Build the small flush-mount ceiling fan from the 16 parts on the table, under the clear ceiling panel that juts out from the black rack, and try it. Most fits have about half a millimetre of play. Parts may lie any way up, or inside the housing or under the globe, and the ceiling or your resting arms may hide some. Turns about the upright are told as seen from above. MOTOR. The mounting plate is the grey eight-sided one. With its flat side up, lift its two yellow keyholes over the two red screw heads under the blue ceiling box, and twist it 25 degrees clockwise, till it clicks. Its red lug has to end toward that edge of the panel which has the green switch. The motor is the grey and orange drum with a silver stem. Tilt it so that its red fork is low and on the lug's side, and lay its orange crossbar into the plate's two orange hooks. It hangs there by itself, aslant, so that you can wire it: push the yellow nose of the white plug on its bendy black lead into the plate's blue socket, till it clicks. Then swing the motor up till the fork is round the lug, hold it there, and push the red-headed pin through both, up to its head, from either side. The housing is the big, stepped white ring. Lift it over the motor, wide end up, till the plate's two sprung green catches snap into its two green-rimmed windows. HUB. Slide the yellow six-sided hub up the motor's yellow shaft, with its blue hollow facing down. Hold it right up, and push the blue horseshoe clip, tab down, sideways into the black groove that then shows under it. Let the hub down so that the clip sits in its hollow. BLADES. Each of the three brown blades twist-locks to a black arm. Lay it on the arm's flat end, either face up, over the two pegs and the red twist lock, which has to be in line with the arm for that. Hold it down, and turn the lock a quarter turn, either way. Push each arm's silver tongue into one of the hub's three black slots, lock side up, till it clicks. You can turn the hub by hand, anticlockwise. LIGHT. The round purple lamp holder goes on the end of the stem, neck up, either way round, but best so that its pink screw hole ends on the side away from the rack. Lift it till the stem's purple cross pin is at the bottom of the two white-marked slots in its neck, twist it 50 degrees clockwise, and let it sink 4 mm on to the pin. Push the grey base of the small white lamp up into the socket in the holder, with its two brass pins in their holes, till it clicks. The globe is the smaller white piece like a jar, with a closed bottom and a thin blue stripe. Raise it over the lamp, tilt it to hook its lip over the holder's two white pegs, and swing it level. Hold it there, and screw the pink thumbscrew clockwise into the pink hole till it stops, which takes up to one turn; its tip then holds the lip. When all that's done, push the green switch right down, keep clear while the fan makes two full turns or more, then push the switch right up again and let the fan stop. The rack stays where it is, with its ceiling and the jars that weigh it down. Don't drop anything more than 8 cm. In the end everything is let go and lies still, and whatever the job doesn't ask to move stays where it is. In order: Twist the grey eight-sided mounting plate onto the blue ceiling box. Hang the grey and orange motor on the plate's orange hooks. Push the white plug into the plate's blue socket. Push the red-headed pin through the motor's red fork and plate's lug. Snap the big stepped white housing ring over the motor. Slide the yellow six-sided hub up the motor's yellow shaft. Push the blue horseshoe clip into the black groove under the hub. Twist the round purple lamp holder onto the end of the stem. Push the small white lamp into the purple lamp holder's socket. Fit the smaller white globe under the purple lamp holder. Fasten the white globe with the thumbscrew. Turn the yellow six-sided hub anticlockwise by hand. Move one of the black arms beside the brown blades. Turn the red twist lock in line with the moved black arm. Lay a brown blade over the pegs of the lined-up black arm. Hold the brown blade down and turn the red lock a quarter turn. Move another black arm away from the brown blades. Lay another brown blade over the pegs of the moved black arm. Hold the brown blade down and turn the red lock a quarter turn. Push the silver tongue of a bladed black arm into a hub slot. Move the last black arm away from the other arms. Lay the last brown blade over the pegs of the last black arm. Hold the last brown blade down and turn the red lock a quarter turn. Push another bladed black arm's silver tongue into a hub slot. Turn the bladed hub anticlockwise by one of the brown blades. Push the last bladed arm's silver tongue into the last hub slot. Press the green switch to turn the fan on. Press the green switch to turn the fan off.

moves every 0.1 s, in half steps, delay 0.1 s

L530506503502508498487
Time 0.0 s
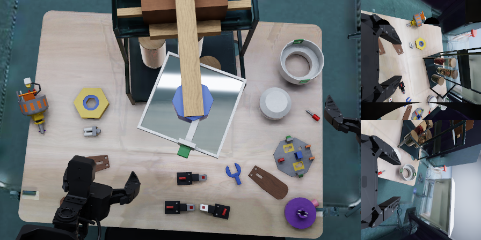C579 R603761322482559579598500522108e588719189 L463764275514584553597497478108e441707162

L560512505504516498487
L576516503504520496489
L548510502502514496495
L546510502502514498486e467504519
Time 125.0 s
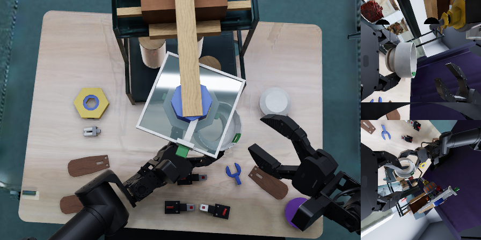C579 R542737293431531565522424561079e618699174 L526770304570509571566530431082e431721213

R472496537522508505500 L465474488491488480490
R468504547530512503500 L457450484489486472490
R471506531520508503500 L469468483493492482490
R487500513506502502500 L476460503495494484490
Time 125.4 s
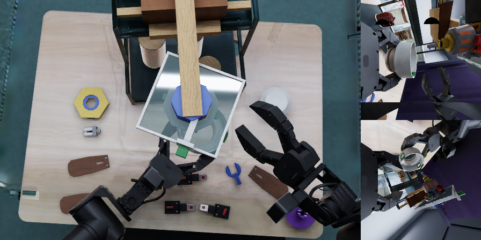C579 R536736302435517574527415544079e611706177 L519764301565504576575514435082e428720206

R498500502 L471444523493492478490
L469442523495494478490
L483438513498498490490e479488481
L492428504e467482475
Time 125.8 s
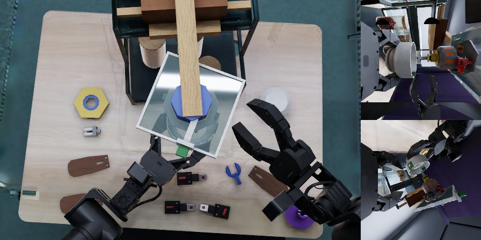C579 R535736302435516574528414543079e609707178 L514755304562500579579501438082e425718203

L496434502
L498444502
L498452502
L498452502
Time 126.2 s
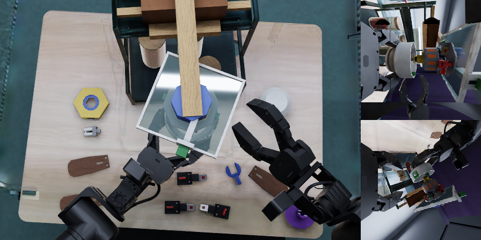C579 R535736302435516574528414543079e609708178 L514744304562500579579500438082e420715200

L498472502
L498476500
L498478500
L498474502
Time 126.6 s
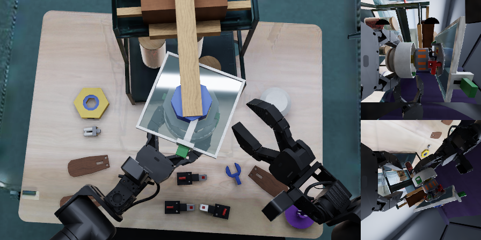C579 R535736302435516574528414543079e609708178 L514738304562500579579500438082e417713200

L498480502
L496484502
L498486502
L498486502
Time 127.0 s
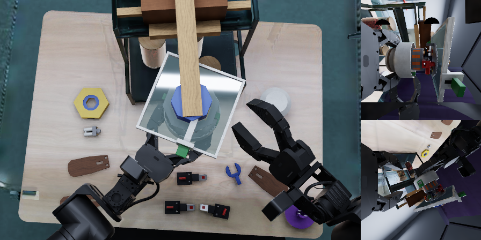C579 R535736302435516574528414543079e609708178 L514734304562499579579500438082e415712200

L498486502
L498486500
L498490500
L498494502
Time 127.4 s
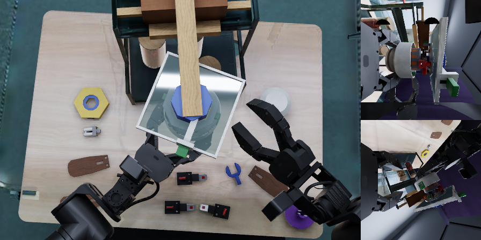C579 R535736302435516574528414543079e609708178 L514732304562499579579500438082e414712200

L496498502
L498498502
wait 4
L498496502
hold
hold
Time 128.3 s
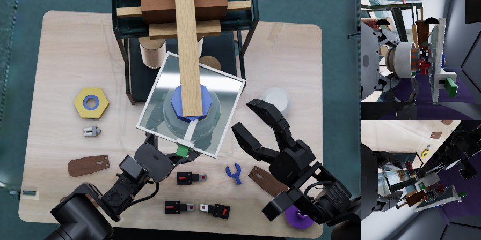C579 R535736302435516574528414543079e609708178 L514732304562499579579500438082e414712200

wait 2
L500492500500500498490
L500482498
L500476496502500498490
L498476496
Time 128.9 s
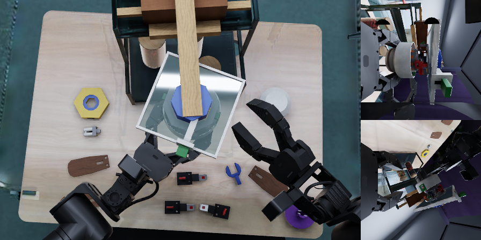C579 R535736302435516574528414543079e609708178 L514729304562499579579500438082e413711200

L500488498
hold
hold
hold
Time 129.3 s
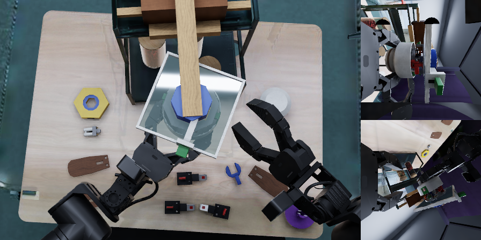C579 R535736302435516574528414543079e609708178 L514727304562498579579500438082e412710199

hold
L500496500
L500492500
L500488498
L498490500
L500488500
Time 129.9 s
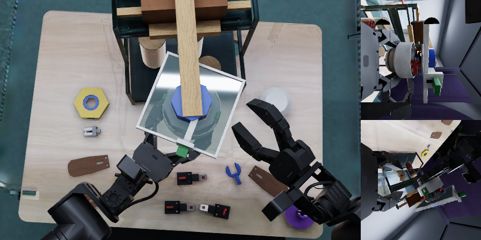C579 R535736302435516574528414543079e609708178 L514726304561498579579500439082e412710199

L500490500
L498488498
L498490498
L500490500
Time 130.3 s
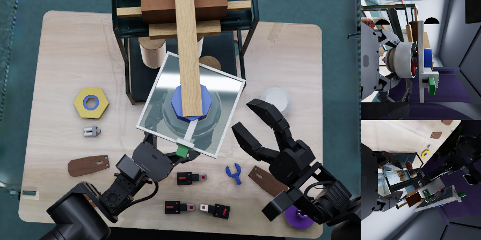C579 R535736302435516574528414543079e609708178 L514724304562498579579500438082e411709199

L500490500
L500486500
L500488500
L500488500
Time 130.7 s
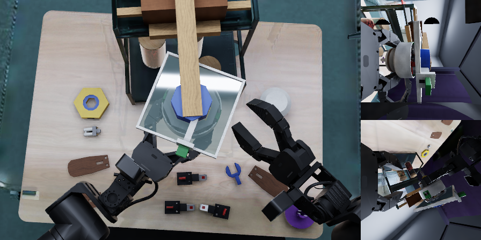C579 R535736302435516574528414543079e609708178 L514723304561499579579500439082e410709200

L500484500
L500480500
L500482500
L500484500
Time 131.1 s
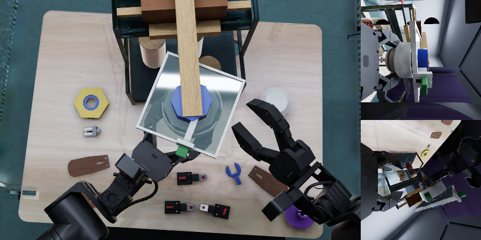C579 R535736302435516574528414543079e609708178 L514721304562498579579500438082e410708200

L498488500
L498486500
L500486500
L500486500
